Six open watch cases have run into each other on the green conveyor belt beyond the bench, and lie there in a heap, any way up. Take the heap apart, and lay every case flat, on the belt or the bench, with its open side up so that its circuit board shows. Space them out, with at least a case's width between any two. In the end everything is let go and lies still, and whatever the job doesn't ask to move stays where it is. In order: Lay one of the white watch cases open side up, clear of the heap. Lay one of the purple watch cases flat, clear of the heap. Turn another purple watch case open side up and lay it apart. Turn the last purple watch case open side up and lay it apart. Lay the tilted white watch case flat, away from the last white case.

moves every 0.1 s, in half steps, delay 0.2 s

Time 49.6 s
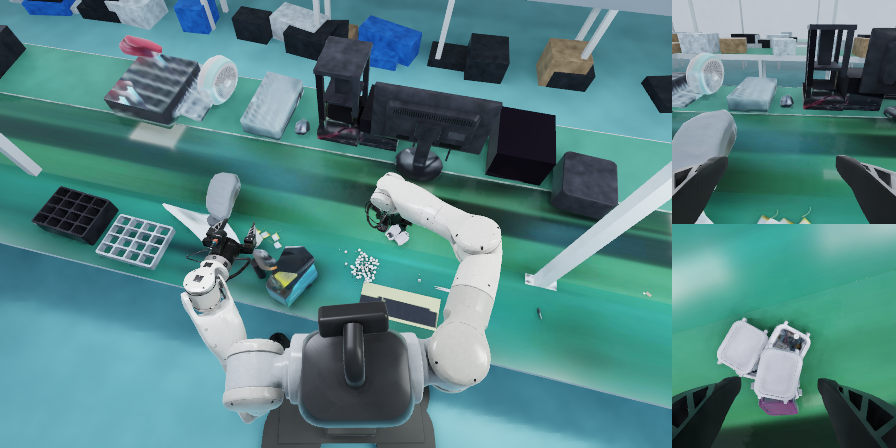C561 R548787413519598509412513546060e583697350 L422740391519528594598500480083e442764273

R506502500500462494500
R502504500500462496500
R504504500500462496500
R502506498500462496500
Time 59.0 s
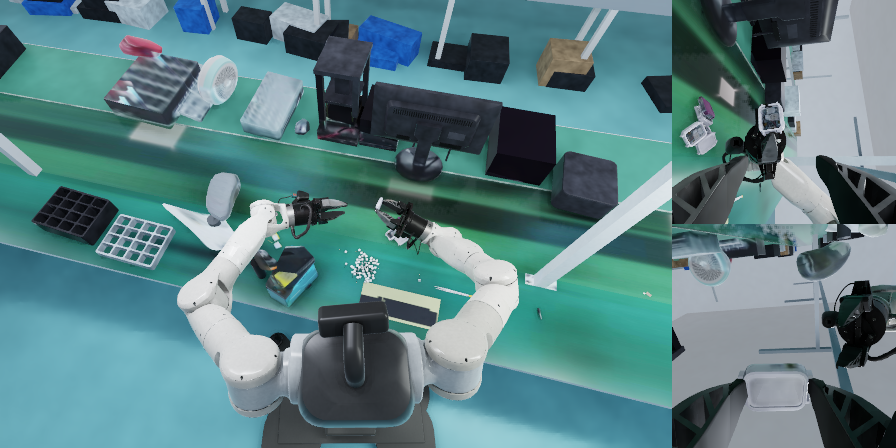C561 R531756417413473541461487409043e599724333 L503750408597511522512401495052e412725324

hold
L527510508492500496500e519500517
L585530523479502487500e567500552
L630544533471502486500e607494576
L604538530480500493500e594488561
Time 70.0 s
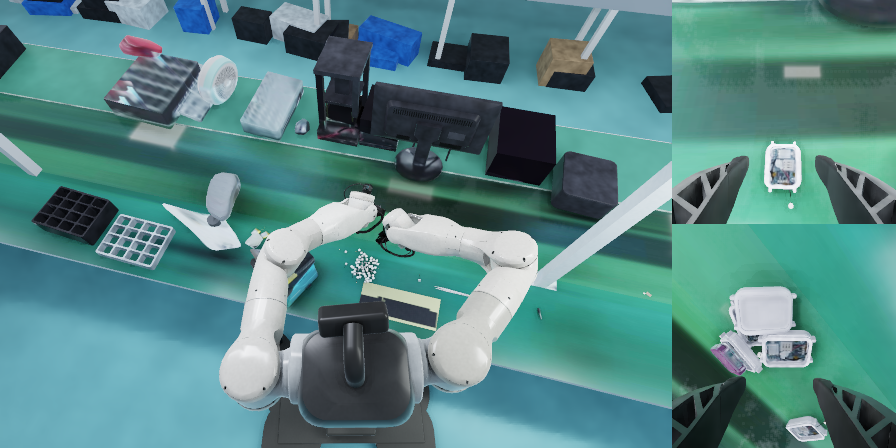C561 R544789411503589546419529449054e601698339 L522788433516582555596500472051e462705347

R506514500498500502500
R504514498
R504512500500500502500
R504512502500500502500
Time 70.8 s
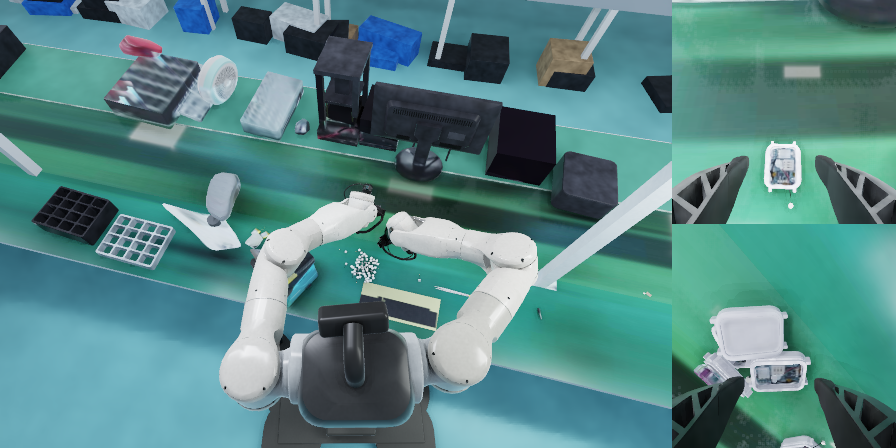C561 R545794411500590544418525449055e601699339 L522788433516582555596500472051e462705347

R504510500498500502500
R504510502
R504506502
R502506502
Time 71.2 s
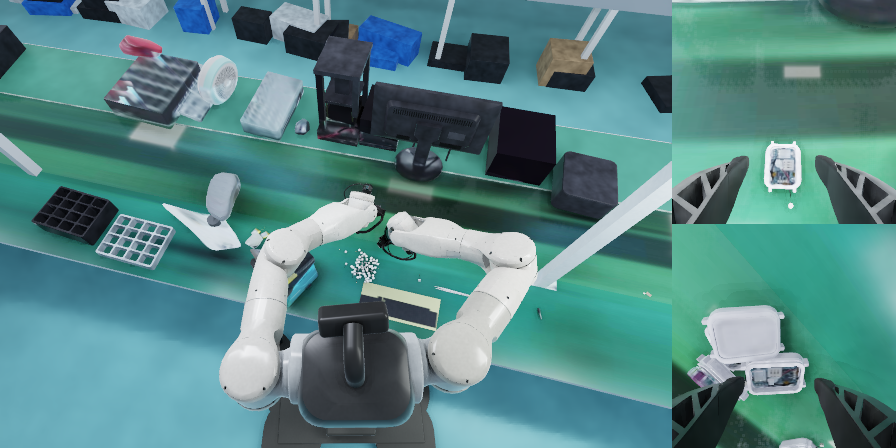C561 R545795411498590544418524448055e601699339 L522788433516582555596500472051e462705347

R500508504
R500510504
R500510502
R500508502
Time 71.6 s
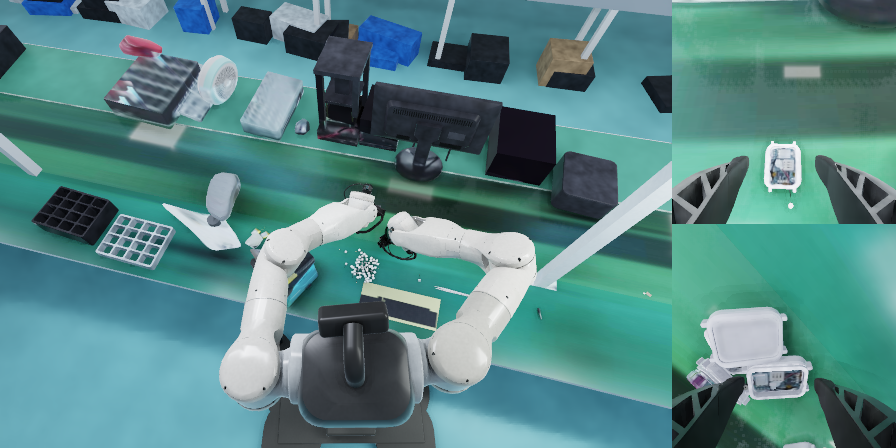C561 R545797411498590544418524449055e600699340 L522788433516582555596500472051e462705347

R500506502
R500506504
R500504502500500502480
R502502500500500502480
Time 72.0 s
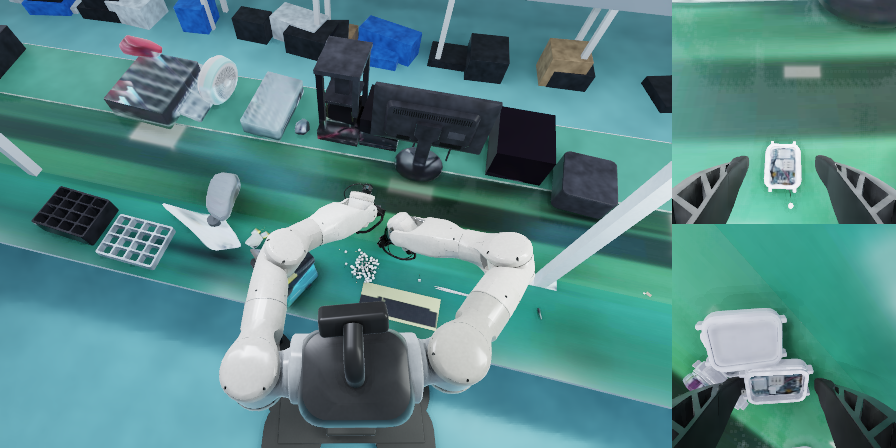C561 R545798412498590544418524449055e600700340 L522788433516582555596500472051e462705347

R504502500500500500488
R502502500500498500492
R502502500500500500492
R502502500498500500492
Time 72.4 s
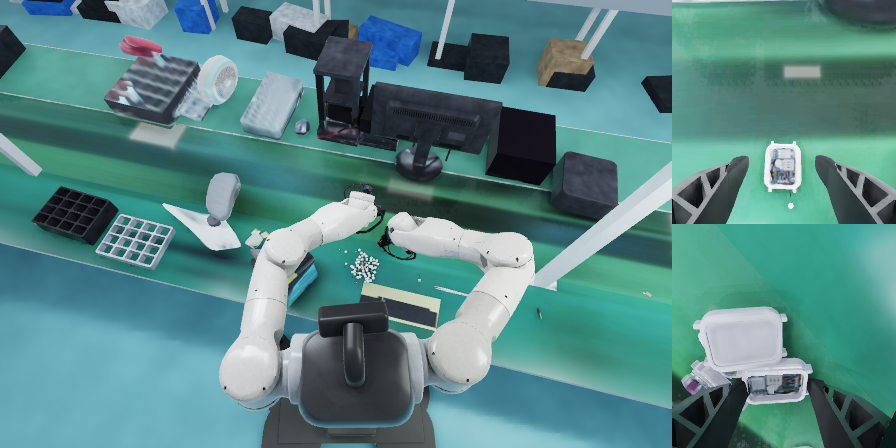C561 R545798412497590544418523448044e600700340 L522788433516582555596500472051e462705347

hold
hold
hold
hold
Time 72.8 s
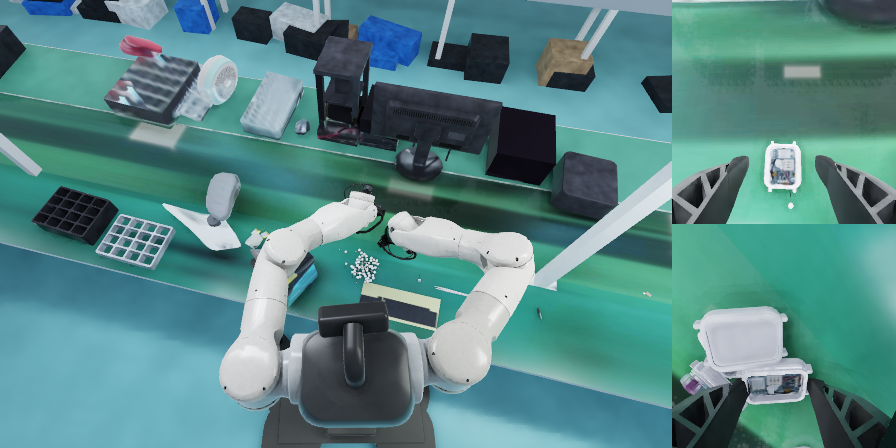C561 R545798412497590544418523448044e600700340 L522788433516582555596500472051e462705347

R500490498
R500478498
R496468500
R492464502
R492464502
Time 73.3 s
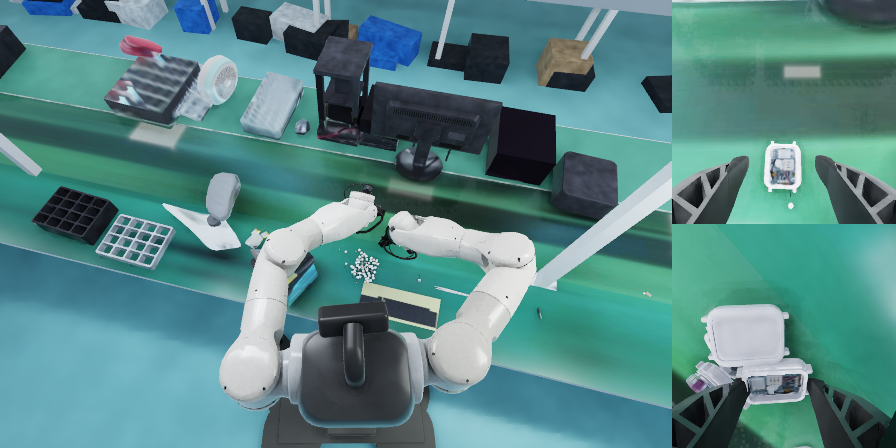C561 R546795411498590543418523448044e601699339 L522788433516582555596500472051e462705347

R492464502
R492464502
R492464502
R492476502
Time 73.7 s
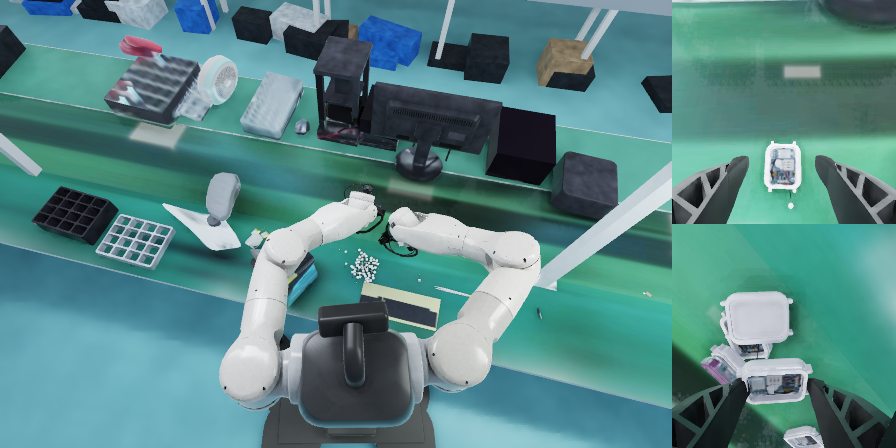C561 R545790411498590543418523448044e602697339 L522788433516582555596500472051e462705347

R494486504
R496494502
R496494502
R494494502
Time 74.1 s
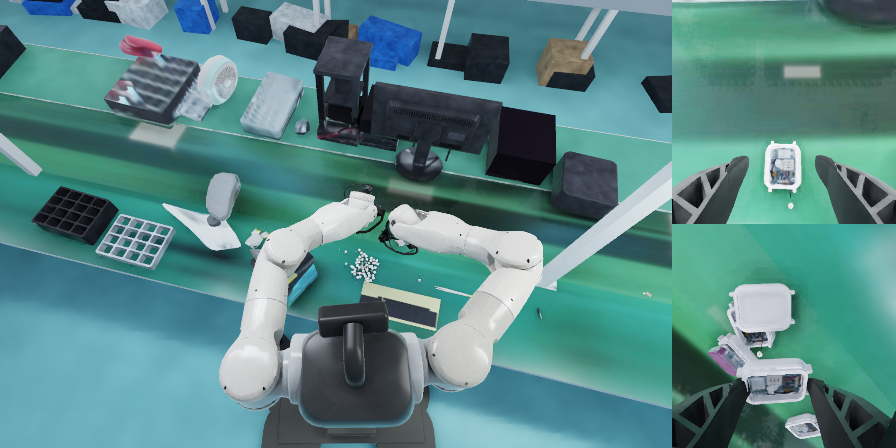C561 R545787411498590543418523448044e602695338 L522788433516582555596500472051e462705347

R494494502
R496496500
R498498500
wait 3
R548510507497522510490e519504483
R659530517490570535490e559508443
R760542519489606551490e585512407
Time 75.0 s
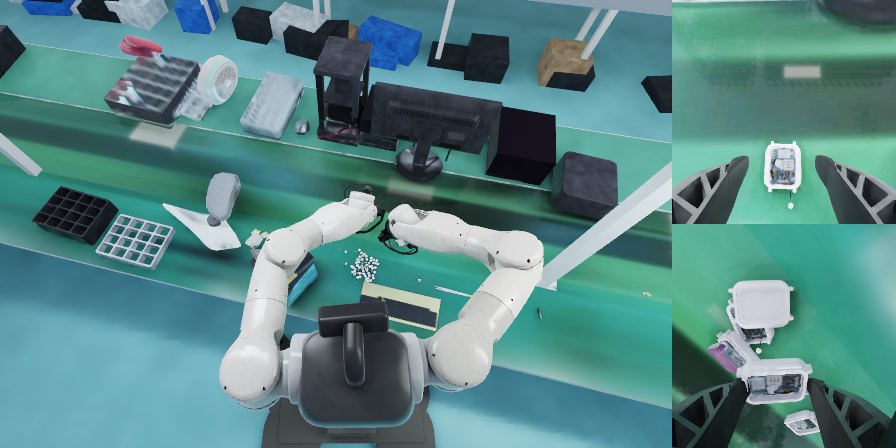C561 R546787412496590543415519452043e606696335 L522788433516582555596500472051e462705347

R743532508496592538490e567510414
R620516499499542514490e530504460
R522506497498508502490
R496502498
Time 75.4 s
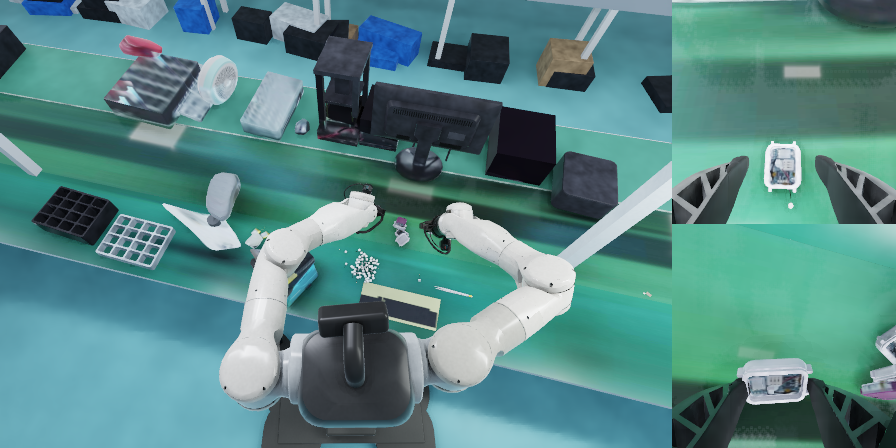C561 R587792414496591541400493505043e616697323 L522788433516582555596500472051e462705347

hold
hold
hold
R498514498
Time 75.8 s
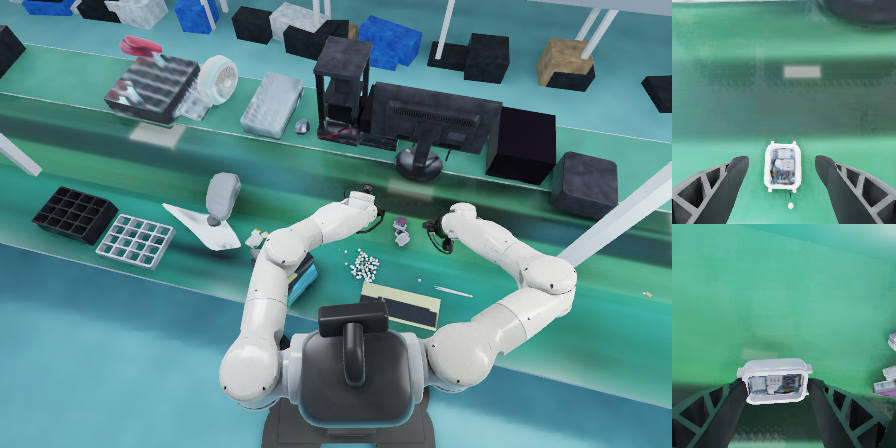C561 R586793414496591541400493505043e616697323 L522788433516582555596500472051e462705347

R498524500
R502518500
R504518498
R504520500
R504522498
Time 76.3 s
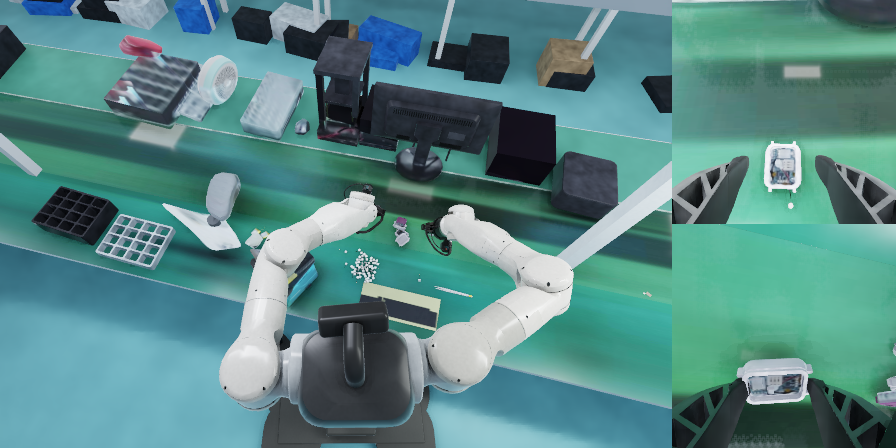C561 R586796414496591541400493505043e615698324 L522788433516582555596500472051e462705347

R504512500500500500514
R502506500500500500512
R502502500500500500509
hold
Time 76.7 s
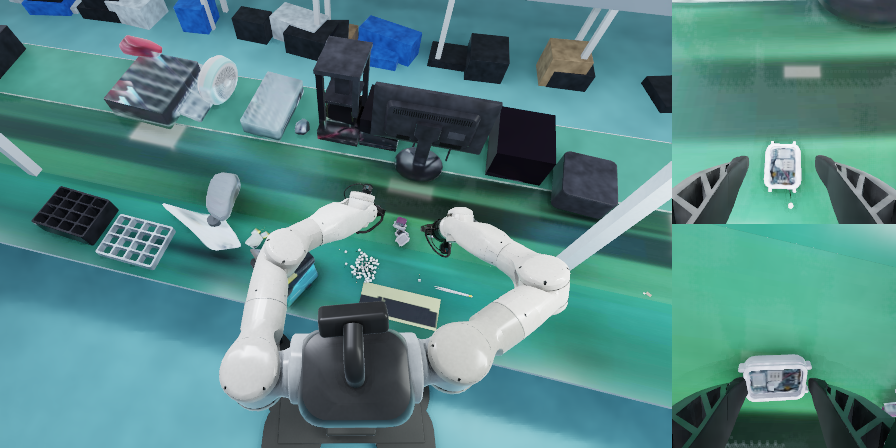C561 R586798414495591541400493505054e615699325 L522788433516582555596500472051e462705347

R502488498
R504476496
R502468496
R500468498
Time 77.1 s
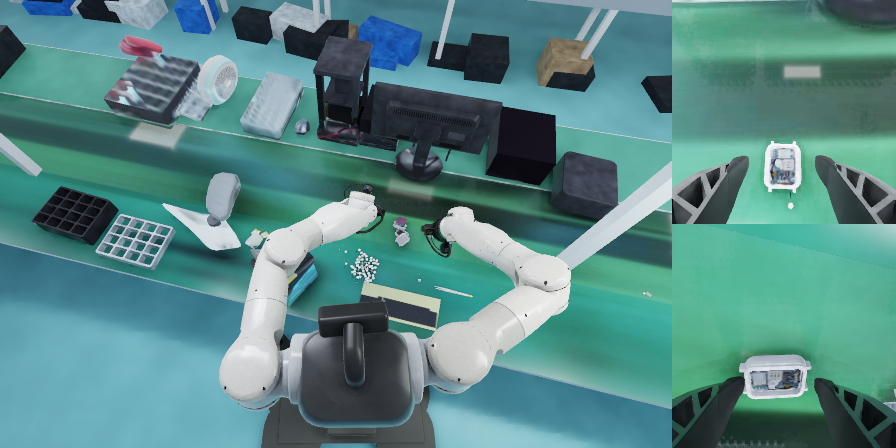C561 R586796414496591541400493505055e615698324 L522788433516582555596500472051e462705347

R500468498
R500470498
R500482498
R500494500
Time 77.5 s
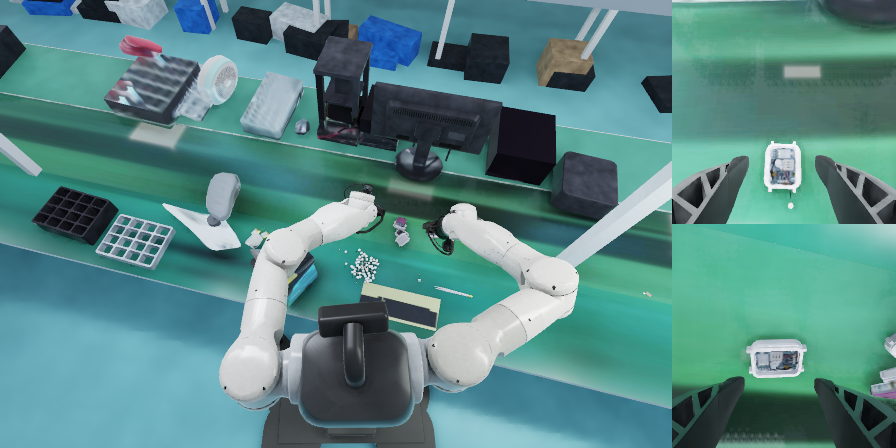C561 R586791413496591541400493505055e617697322 L522788433516582555596500472051e462705347

hold
hold
R496498504502502502500e500502500
R483492515504512506500e496506506
R467488526507524510500e491512515
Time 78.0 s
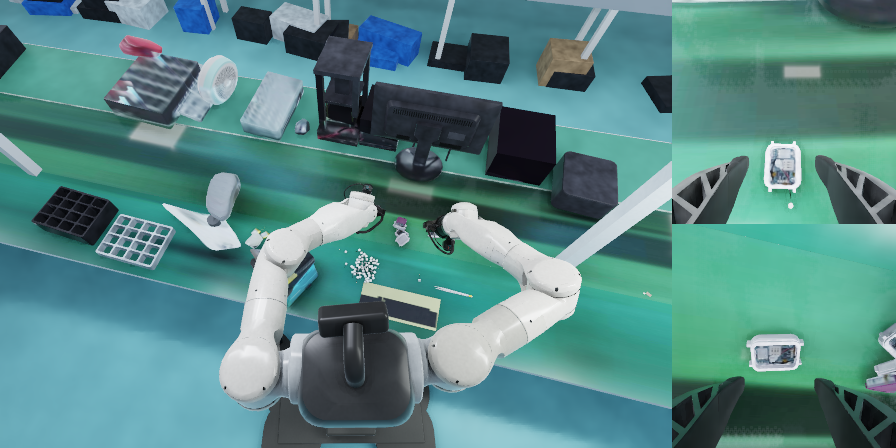C561 R586790413495591541400492506055e617697322 L522788433516582555596500472051e462705347

R448488531507534516500e485518521
R439494522501542522500e481524525
R436502506493548524500e479530525
R435510486485552525500e477534523
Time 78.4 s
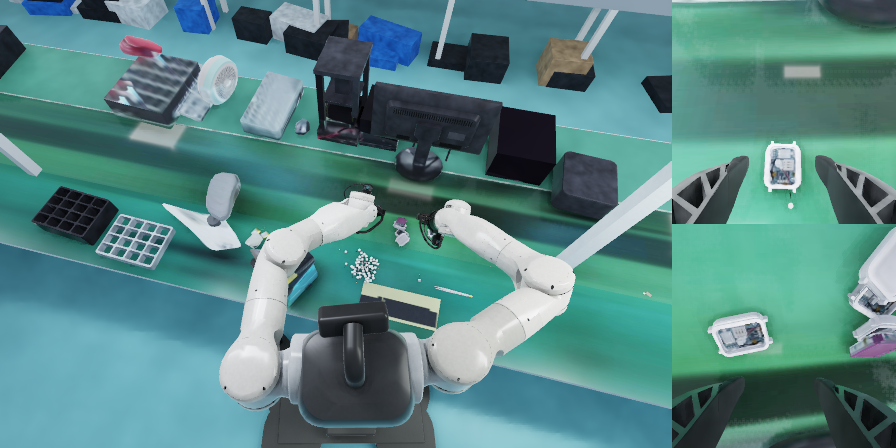C561 R578787419497589546406481530055e614700325 L522788433516582555596500472051e462705347

R430518464475552525500e477536521
R429522446469548524500e479536517
R433520442469540522500e481532513
R445514445473528518500e486526507
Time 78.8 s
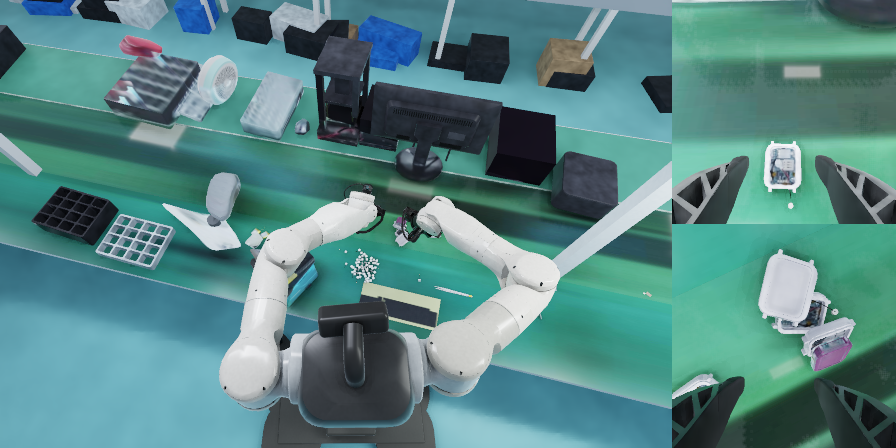C561 R564790412496595532429475566055e610706329 L522788433516582555596500472051e462705347

R464508464483516511500e492516504
R485504485492506504500e496506502
R496500496
hold
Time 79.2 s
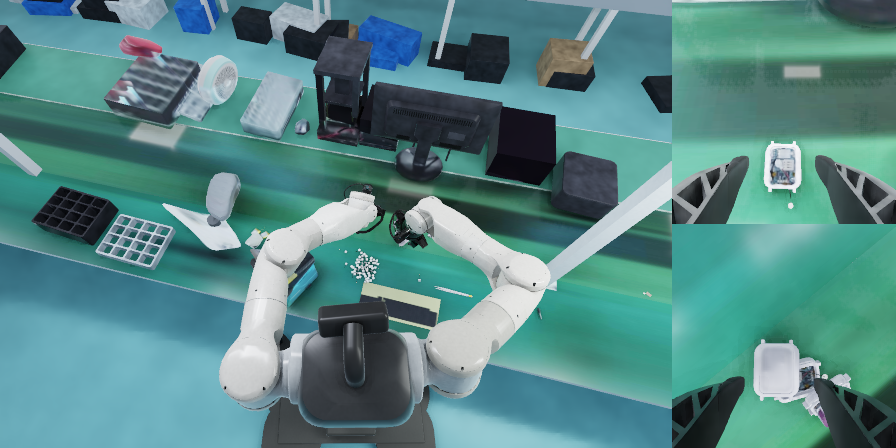C561 R557792405491598520441479578055e608710330 L522788433516582555596500472051e462705347

hold
hold
R500510504494500504500 L500494500496500492507
R500522506490498507500 L500488498493500484507
R502530506492500504500 L496484500493498480500
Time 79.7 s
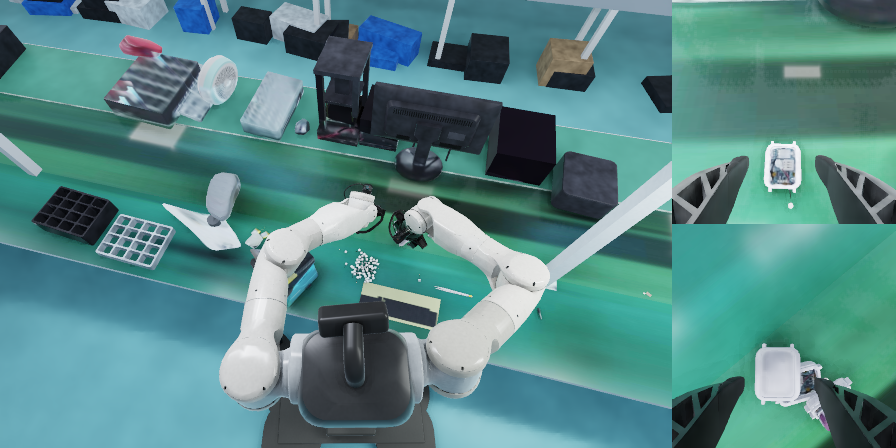C561 R556793405490598518440479578055e607710331 L523788433518583553596498471054e461704347

R498530504 L500484496493500480500
R498518502500500500471 L502484494493500480500
R500510498500500500471 L500484494493500480500
R502504500500500500483 L500486492491500480500
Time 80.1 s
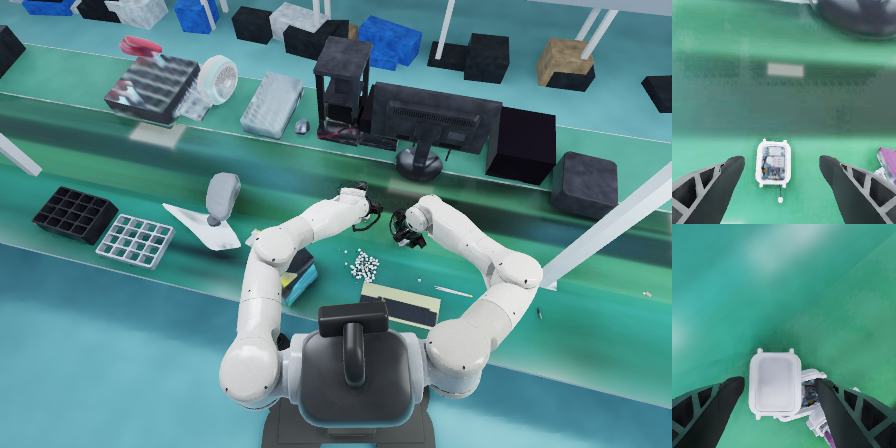C561 R556797406488598515441481578044e605712332 L522785432529582549595484473057e455704347

R502504500500500500492 L500486492491500480500
R498492500500500500492 L500486494493500480500
R496482500500500500492 L500488494493500480500
R490474501497504514490 L500488492491500480500
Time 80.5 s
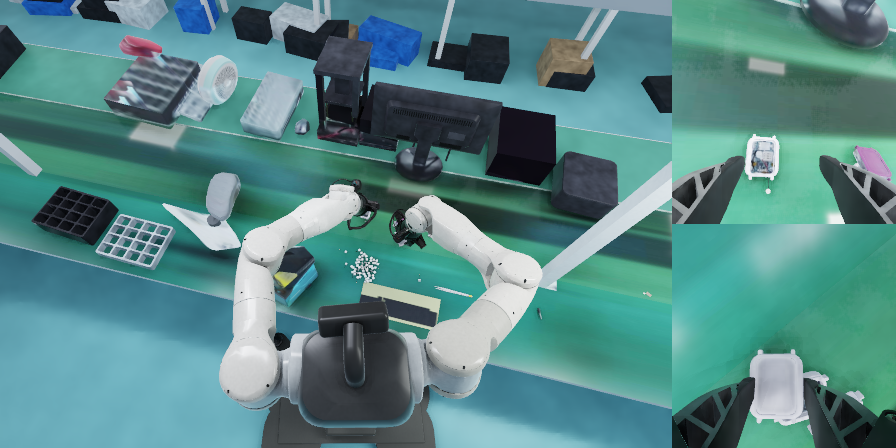C561 R556798406488598515441481578035e605712332 L522782431540580544591469474058e449703347

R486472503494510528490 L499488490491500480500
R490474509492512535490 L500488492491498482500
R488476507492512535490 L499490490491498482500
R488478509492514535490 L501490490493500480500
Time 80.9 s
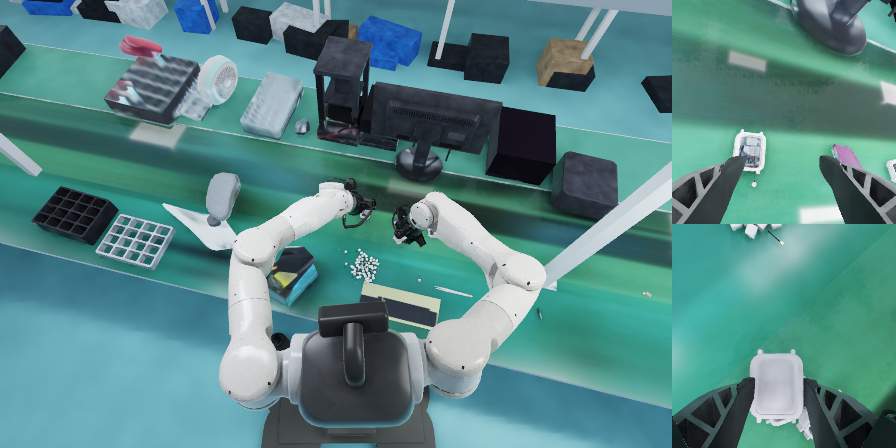C561 R553792406472595511448475582035e607712331 L522780429550577540586456476058e444704346

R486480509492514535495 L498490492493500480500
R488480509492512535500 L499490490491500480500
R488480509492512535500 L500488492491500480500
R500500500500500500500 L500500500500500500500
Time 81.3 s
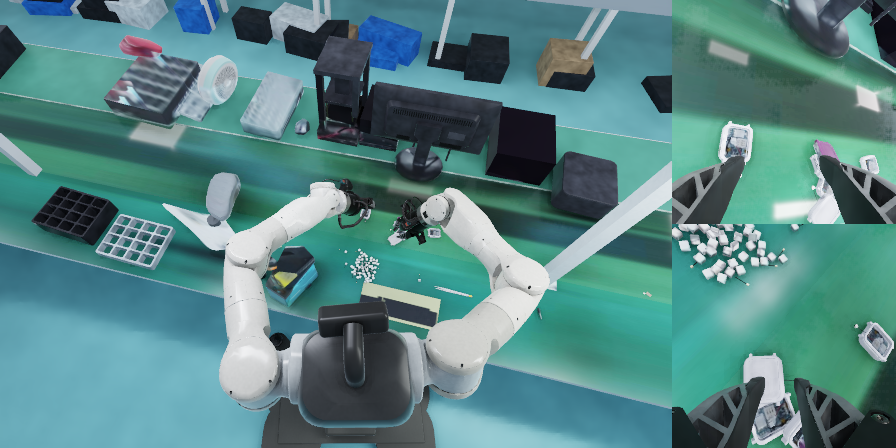C561 R549787407449586509462469587026e608712329 L523778427561571535579443479058e441705345

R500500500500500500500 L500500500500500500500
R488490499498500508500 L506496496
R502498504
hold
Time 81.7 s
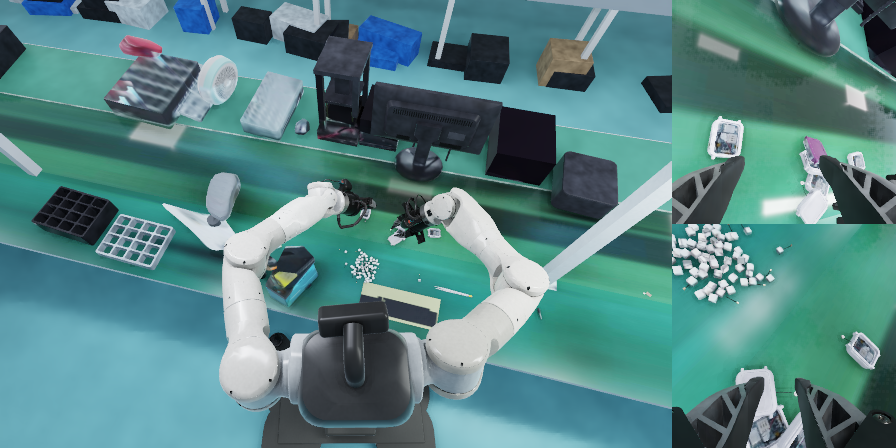C561 R548786407444583509466468588026e608713329 L524777426563570534577440479058e440706345

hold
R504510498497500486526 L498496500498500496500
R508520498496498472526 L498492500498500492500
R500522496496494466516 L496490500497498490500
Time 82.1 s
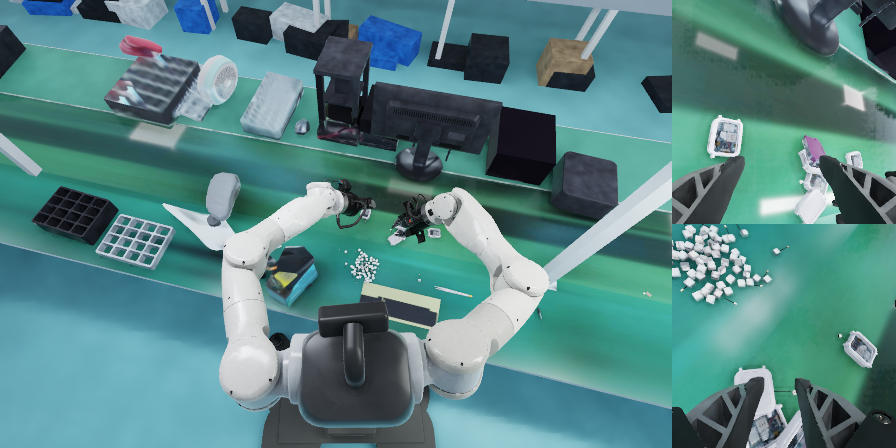C561 R549787407448585509466470589036e607713330 L524777426564569533576439479058e439706345

R500522496494496466500 L496490498495498490500
R500522496494496466500 L500490494495500490500
R502522498496496466500 L502490494496500492500
R502524498496496466500 L500492494496500492500
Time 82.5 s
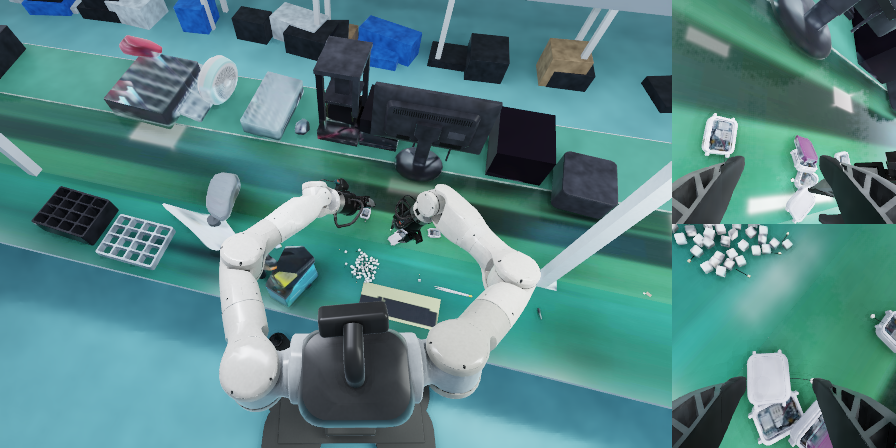C561 R550792406470595504458483589052e602712335 L523775425569565532572433482058e437707344

R500524498494496466500 L502492492495500490500
R498526500497498480500 L498494492495500490500
R498526502500498494500 L498492492495500490500
R504518500500500498473 L500490492497500490500
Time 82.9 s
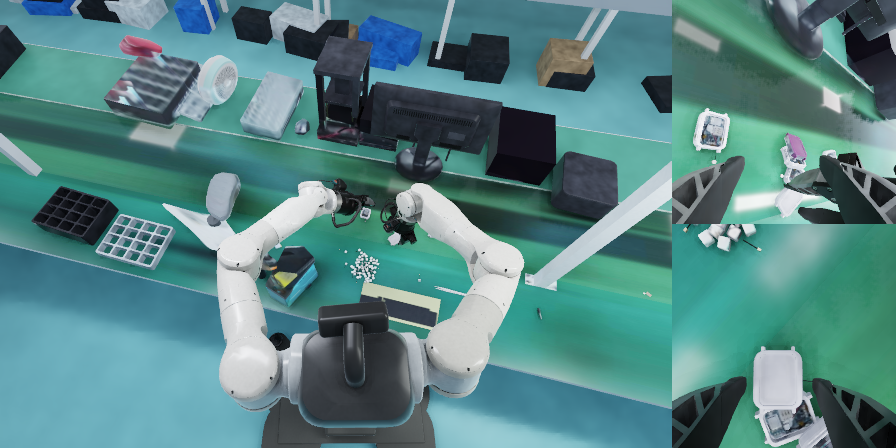C561 R549797406490599501453495588052e596713340 L523773424573562530568428484058e435707343

R500508498500500498473 L500492492497500490500
R500502500500500500484 L502492492495500490500
R500502500500500500491 L500492492495500490500
R498492500500500500491 L500494494496500492500
